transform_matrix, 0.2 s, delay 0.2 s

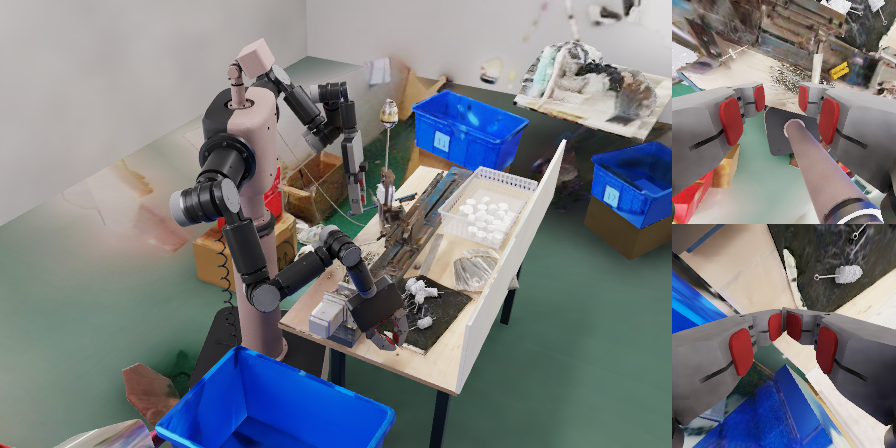R 504 -356 51, 32 20 -93, 80 46 38, 11. L 358 144 209, 14 -15 -98, -15 -98 13, 56. Camera 457 -1623 1346, -8 82 -56, 99 10 0
right matrix: -0.503 0.802 0.320 0.504 0.864 0.464 0.196 -0.356 0.009 0.376 -0.927 0.051; gripper: 0.011
left matrix: 0.979 -0.146 0.143 0.358 -0.124 -0.981 -0.147 0.144 0.162 0.126 -0.979 0.209; gripper: 0.056

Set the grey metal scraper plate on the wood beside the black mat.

right matrix: -0.496 0.807 0.322 0.503 0.868 0.457 0.193 -0.358 0.009 0.375 -0.927 0.041
left gripper: 0.053
